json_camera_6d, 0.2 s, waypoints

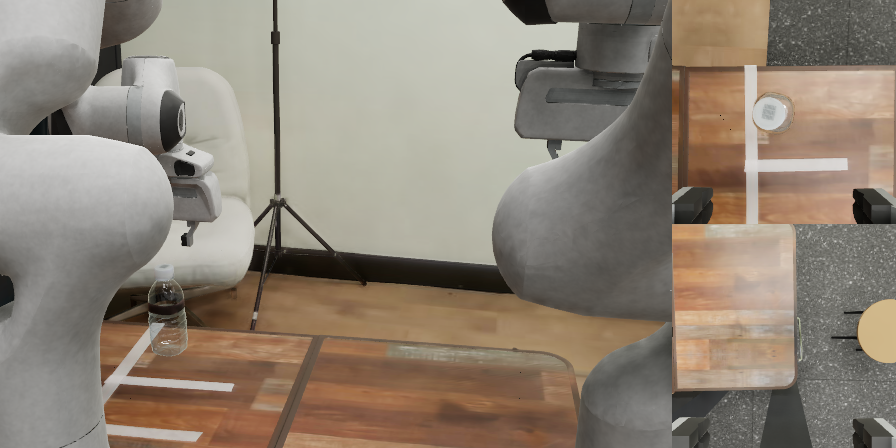R 289 -54 891, -1 95 30, 98 7 -17, 78. L -282 21 1334, -1 94 34, 99 7 -15, 78. Camera 694, 0 -94 -33
{"right": {"position": [0.289, -0.054, 0.891], "rotation": [0.182, -0.291, 0.939, 0.983, 0.067, -0.169], "gripper": 0.078}, "left": {"position": [-0.282, 0.021, 1.334], "rotation": [0.161, -0.331, 0.930, 0.987, 0.066, -0.147], "gripper": 0.078}}

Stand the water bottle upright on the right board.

{"right": {"position": [0.289, -0.054, 0.891], "rotation": [0.182, -0.291, 0.939, 0.983, 0.067, -0.169], "gripper": 0.078}, "left": {"position": [-0.284, 0.037, 1.364], "rotation": [0.159, -0.329, 0.931, 0.987, 0.044, -0.153], "gripper": 0.078}}
